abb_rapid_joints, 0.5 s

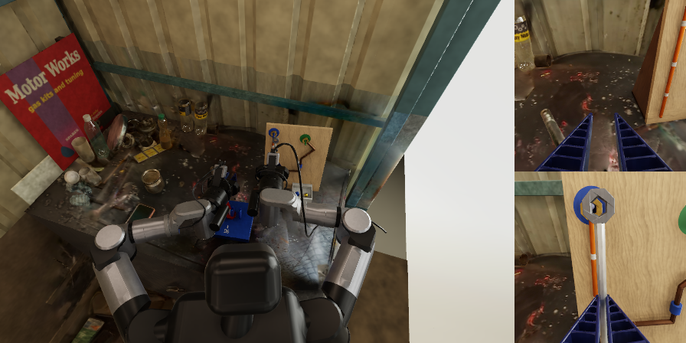R joints -93 -57 71 -110 -19 84 2, 609 -159 215, 97 -16 -21, -16 -99 1, 9. L joints -87 56 -69 -113 20 61 8, 575 18 179, 91 -32 -28, -33 -94 0, 26. Camera -115 -40 1040, 63 -4 -78, -6 -100 0
T_ROB_R: MoveAbsJ [-92.6,-56.9,70.5,-109.5,-19.4,83.5,1.5], vmax, fine, tool0;
T_ROB_R: g_MoveTo 8.5;
T_ROB_L: MoveAbsJ [-87.3,56.2,-68.7,-113.2,20.3,60.8,7.6], vmax, fine, tool0;
T_ROB_L: g_MoveTo 26.2;

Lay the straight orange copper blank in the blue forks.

T_ROB_R: MoveAbsJ [-82.2,-79.8,64.8,-120.2,-21.2,60.7,-2.7], vmax, fine, tool0;
T_ROB_R: g_MoveTo 0.0;
T_ROB_L: MoveAbsJ [-90.1,37.0,-68.7,-98.1,14.2,68.7,6.8], vmax, fine, tool0;
T_ROB_L: g_MoveTo 26.1;
